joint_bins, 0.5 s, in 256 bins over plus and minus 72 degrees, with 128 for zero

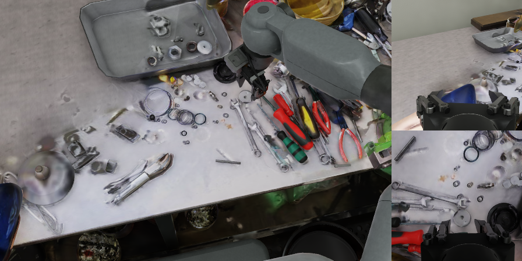R joints -145 -54 90 70 18 -7 -68, 575 -228 32, 0 1 -100, 91 41 0, 49. L joints 134 -49 -113 -122 -52 33 48, 303 456 253, 77 -30 -56, -38 -93 -2, 89. Camera 91 14 1166, 34 -7 -94, -22 -98 0

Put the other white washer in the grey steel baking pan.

125 127 128 126 127 128 131 141 128 128 128 128 128 128 128 255
